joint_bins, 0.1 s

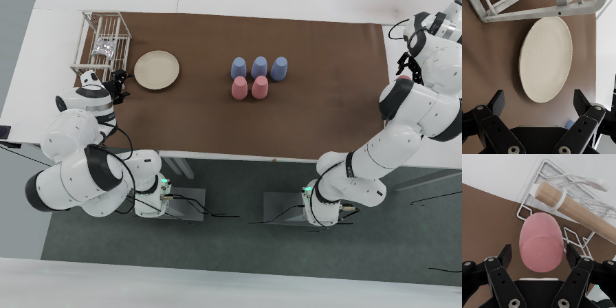R joints -34 15 3 -100 -6 103 41, 480 -722 143, -23 2 -97, -91 -35 21, 77. L joints 9 -35 10 -167 -71 147 19, 407 500 125, 67 -35 -65, 58 -29 76, 87. Camera -222 12 1168, 30 1 -95, 5 -100 0

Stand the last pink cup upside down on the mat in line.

128 128 128 128 128 128 128 226 128 128 128 128 128 128 128 255
